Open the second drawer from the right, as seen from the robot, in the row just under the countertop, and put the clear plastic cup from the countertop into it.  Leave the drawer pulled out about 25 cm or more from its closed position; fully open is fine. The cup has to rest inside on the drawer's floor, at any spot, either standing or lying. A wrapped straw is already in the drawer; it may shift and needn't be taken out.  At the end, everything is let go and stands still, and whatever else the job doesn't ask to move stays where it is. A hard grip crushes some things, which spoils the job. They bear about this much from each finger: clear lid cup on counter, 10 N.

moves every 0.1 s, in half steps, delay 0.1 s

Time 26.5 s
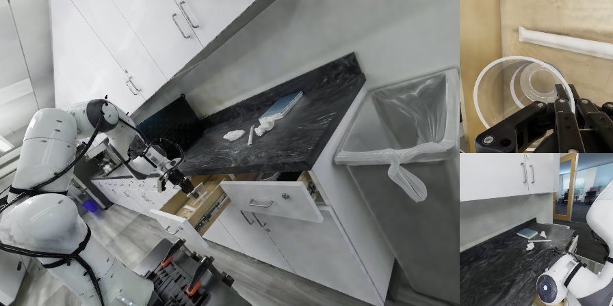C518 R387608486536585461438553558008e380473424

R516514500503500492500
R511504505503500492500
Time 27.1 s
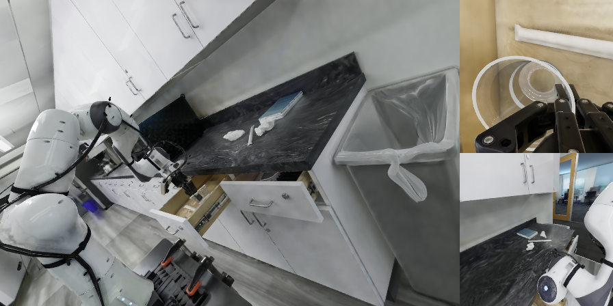C518 R388611486536585461439553559008e381475425

R506502501503500494500
R504500500
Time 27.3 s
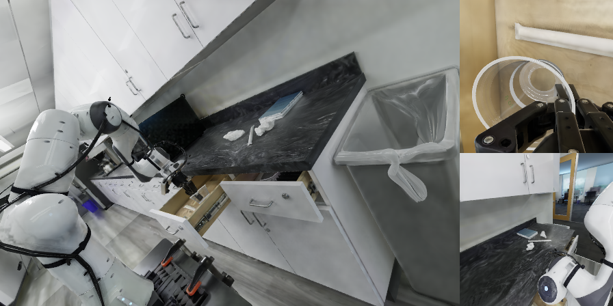C518 R389612486537585461440553559008e380475425

hold
hold
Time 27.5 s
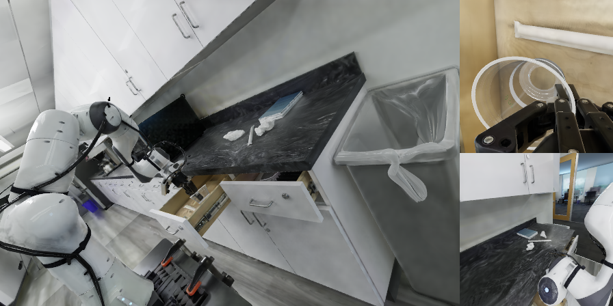C518 R389612487538584462440554560008e380475425

R502498496
R502498496
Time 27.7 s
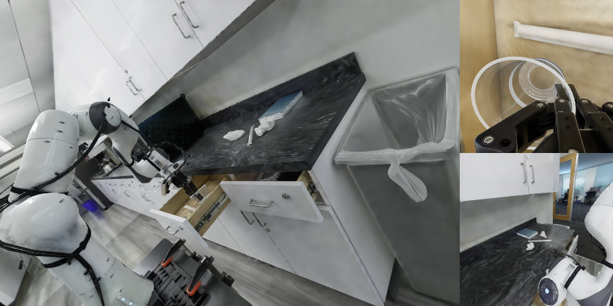C518 R389612486538584462441554560008e380475425

R502498496
R500498496
R500498496
R500498496
R500496496
R500496498
R502496498
R502496500
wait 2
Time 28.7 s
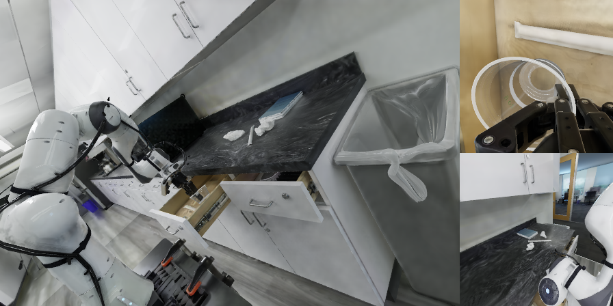C518 R389612486538584462440554560008e380474425

hold
hold
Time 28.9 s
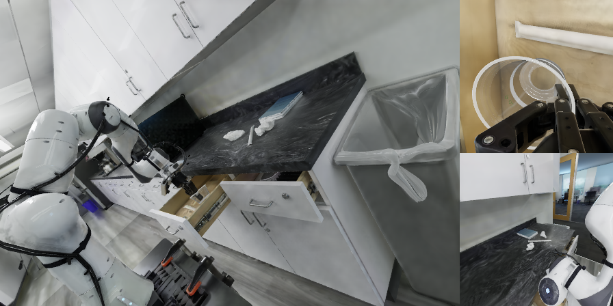C518 R389612486538584462441554560008e380474425

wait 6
R498500500500498500532
R498500500500498500532
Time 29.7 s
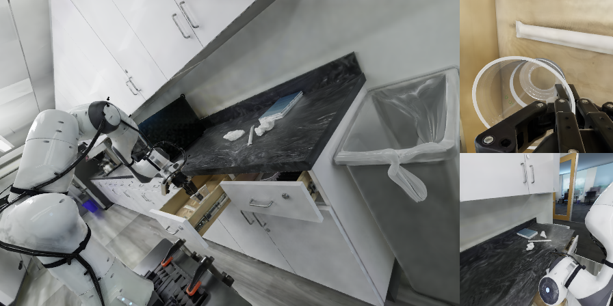C518 R390612486538584462441554560009e380474425

R498500500500500500530
R498500500500500500520
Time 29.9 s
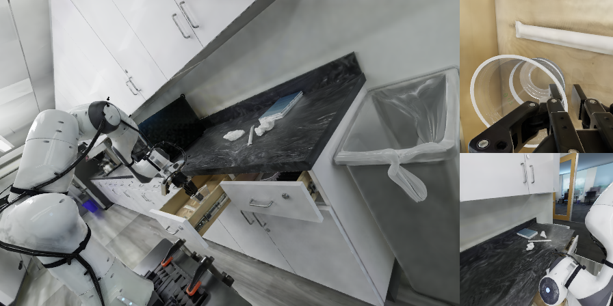C518 R390612486538584462440554560025e380474425

R498498500500500500511
hold
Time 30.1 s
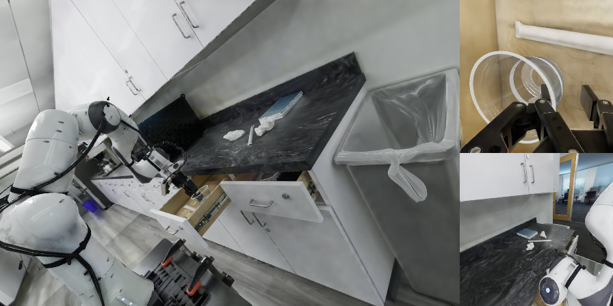C518 R389612486538584462440554560040e380474425

hold
hold
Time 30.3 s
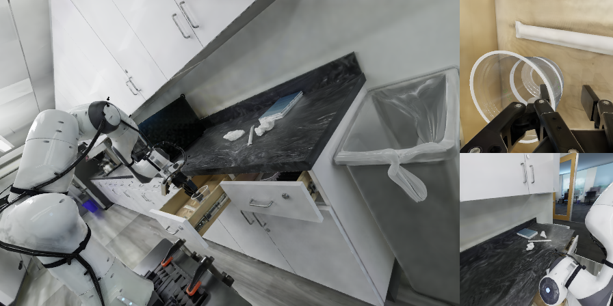C518 R389612486538584462440554560041e380474425

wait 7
R498482502
R495464507
R487426513
R479390514
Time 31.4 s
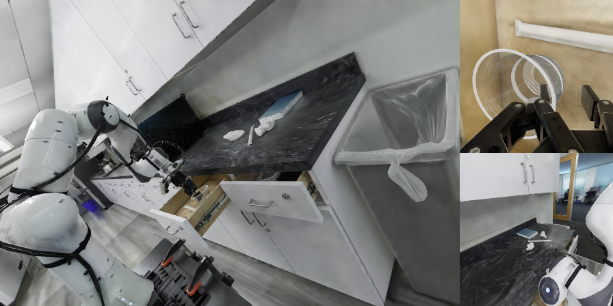C518 R389610487539585463440553560041e379473424

R472354517
R468332520
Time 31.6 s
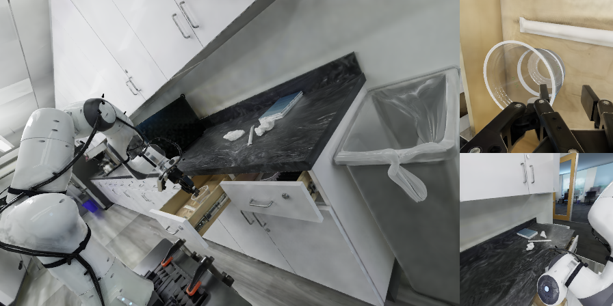C518 R388605489539585464441553561041e379471423

R472346517494500503500
R475370515494500503500
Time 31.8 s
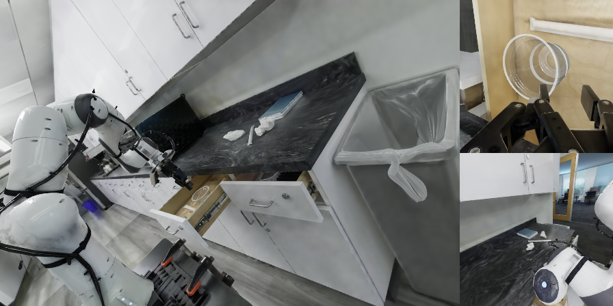C518 R385591491540585464441553561041e376464419

R485422508494500503500
R490466503492500503500
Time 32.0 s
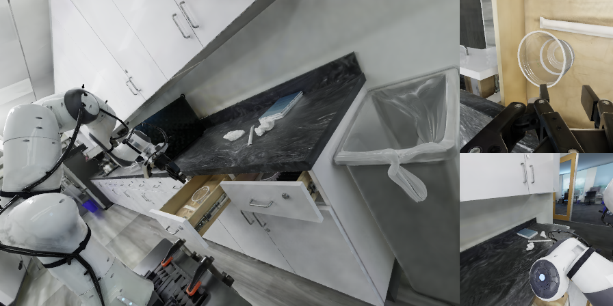C518 R384580492540585465441553561041e374460416

R494494501492500505500
R494506499492502505500
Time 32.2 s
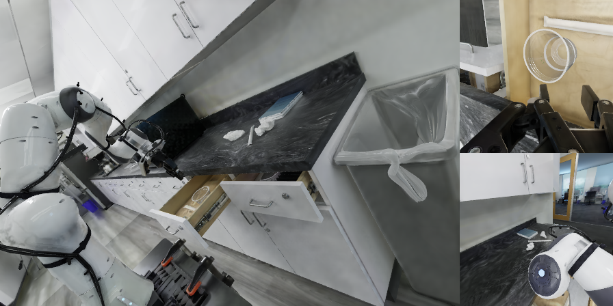C518 R384577493541584465441553561041e374458415

R494506501492502505500
R494506501492502505500
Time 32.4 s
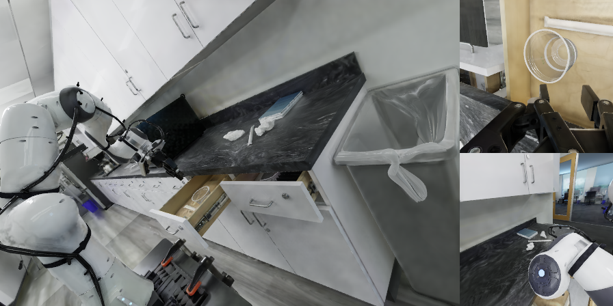C518 R384577492540584465441554560041e374458415

R494506505494502505500
R497506508
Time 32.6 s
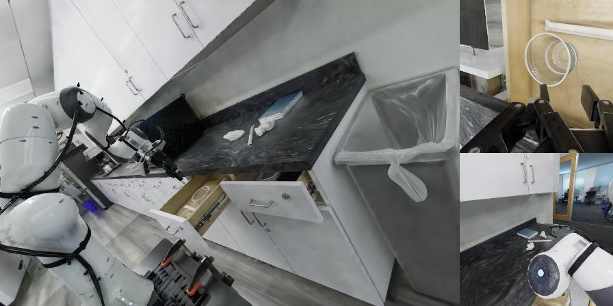C518 R383577491539584463441554560041e374459415

R499504508
R499502506
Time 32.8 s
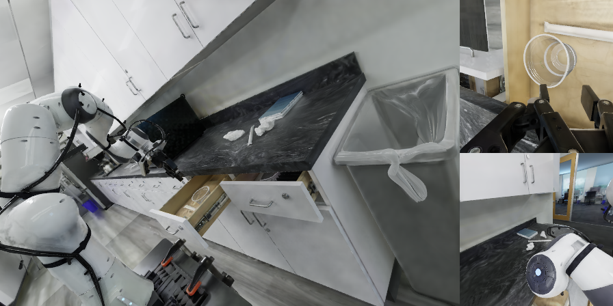C518 R383578492538584462440554560041e374459416

R498500504
hold
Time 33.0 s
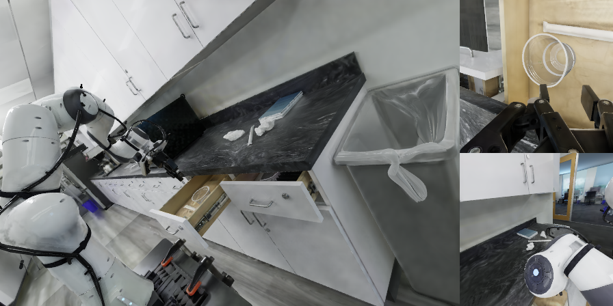C518 R383578492538584462440554559041e374460416

hold
hold
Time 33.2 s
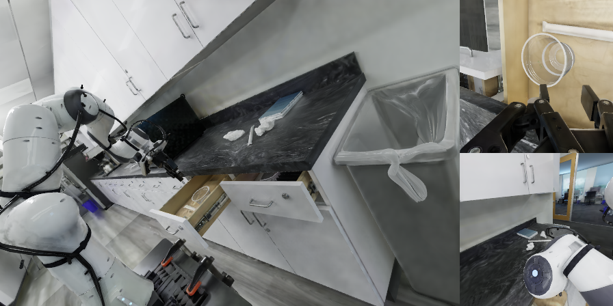C518 R383578493538584462440554559041e374460417

hold
hold
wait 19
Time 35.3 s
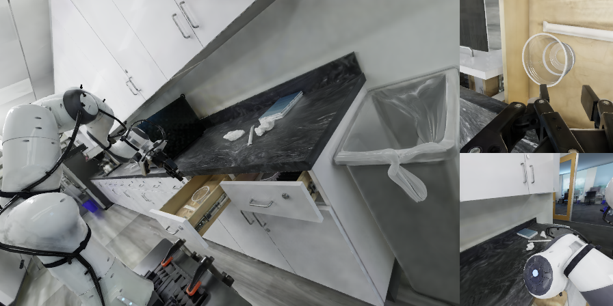C518 R383578493538584462440554559041e374460417

done
